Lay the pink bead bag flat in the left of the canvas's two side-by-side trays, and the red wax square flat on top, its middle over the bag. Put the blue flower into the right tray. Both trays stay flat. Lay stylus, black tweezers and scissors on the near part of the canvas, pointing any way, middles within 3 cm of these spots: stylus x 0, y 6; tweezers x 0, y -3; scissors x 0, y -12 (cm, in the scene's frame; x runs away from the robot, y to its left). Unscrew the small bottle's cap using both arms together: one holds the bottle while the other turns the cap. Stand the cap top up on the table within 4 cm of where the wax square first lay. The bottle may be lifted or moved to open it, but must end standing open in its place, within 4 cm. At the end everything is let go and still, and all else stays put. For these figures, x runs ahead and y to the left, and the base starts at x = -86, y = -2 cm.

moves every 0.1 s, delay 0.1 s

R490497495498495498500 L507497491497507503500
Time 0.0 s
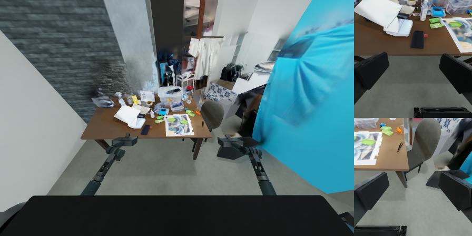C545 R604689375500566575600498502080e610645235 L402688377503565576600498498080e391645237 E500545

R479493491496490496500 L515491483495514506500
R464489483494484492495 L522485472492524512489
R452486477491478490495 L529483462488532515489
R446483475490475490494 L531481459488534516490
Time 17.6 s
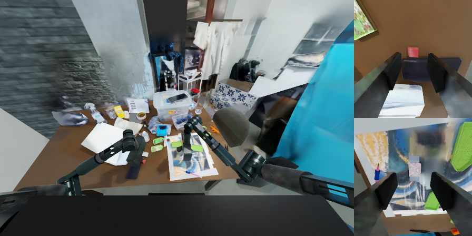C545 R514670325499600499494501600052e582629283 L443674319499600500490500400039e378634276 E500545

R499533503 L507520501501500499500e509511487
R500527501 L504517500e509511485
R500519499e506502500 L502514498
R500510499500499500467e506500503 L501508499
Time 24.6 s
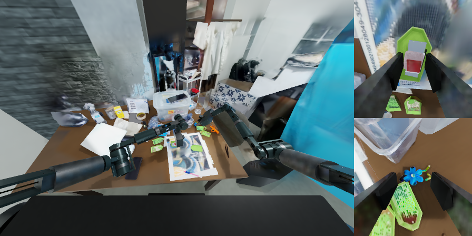C545 R548675404448582524543501590052e601612303 L502680354499600501522501402033e434607302 E500545

R491512503 L500488500
R496506502 L500487501
R499502500 L500487501
L501493500
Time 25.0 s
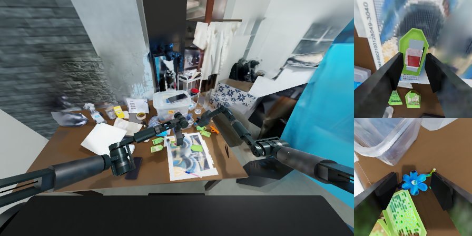C545 R546678405448582523543501590052e599610304 L502674354499600501522501402033e434607303 E500545

hold
hold
hold
R498504501 L493492501500502500500
R497508502 L487483502500505500500
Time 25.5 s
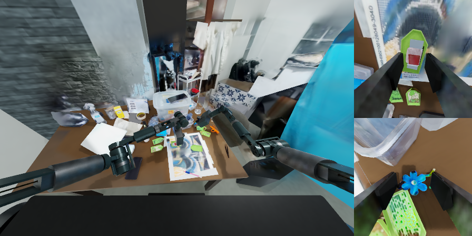C545 R546679405448582523543501590052e598610304 L501672353499600501520501402033e431606304 E500545

R498505501500499500473 L475472505500510499500
R499501500500499500473 L464464507500514499500
R499500500500500500486 L454466510500515500500
R500501500500500500486 L448470510500516500500
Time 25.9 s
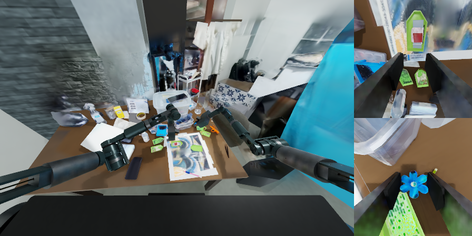C545 R546680406448582523542501591039e598609305 L487658356500600500500500400033e419606308 E500545

R502492499500500500486 L444475511501515500500
R504483497 L443478511501514500500
R505478487501508500490 L442482510500515500500
R505475477501515500490 L440486511500515500500
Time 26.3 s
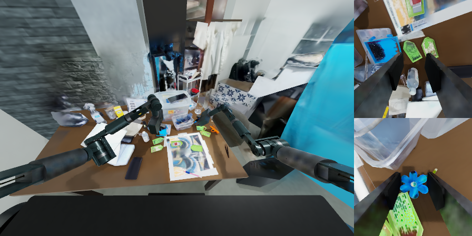C545 R545671405449581528548500588039e600615299 L462648360500600500476500403033e400605310 E500545

R501492460500524500490 L443492511500514500500
R496501452500533500490 L446498509500514501500e463500494
R492506445500533500490 L460500506500510501500e474502494
R490504446500533500490 L475501504500505500500
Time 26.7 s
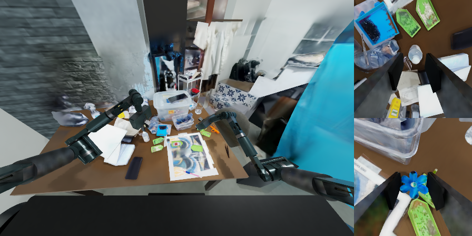C545 R546669386468582547582500557039e604633278 L440645364499600500457499410033e385603309 E500545

R490503446500534500490 L489501502
R489502447500534501490 L497501501
R488502446500534501490
R487502446500534501490
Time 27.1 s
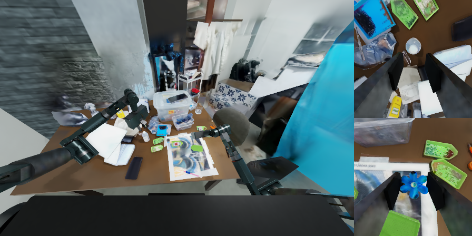C545 R544670363498582558600499505039e590642257 L437645365499600500455500410033e382603309 E500545

R487505452500530501490
R488509457500527501490
R492513475499515501490e494500492
R494517491e515503506
